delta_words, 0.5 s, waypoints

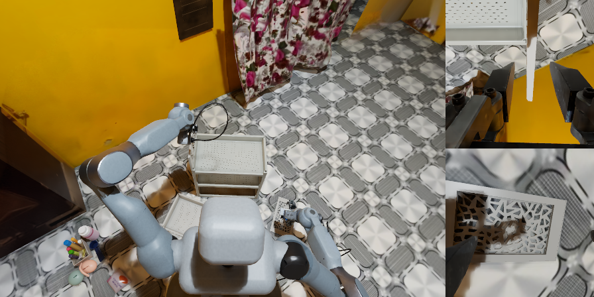R 397 1434 418, -9 92 37, 14 -36 92, 101. L -154 1000 698, 1 91 42, -100 0 3, 31. Camera 1591, 1 86 52, 100 -1 0

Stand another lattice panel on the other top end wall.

R left 28 down 62 away 3 tipnear 1 ccw 30 tipright 20 L right 0 open 1
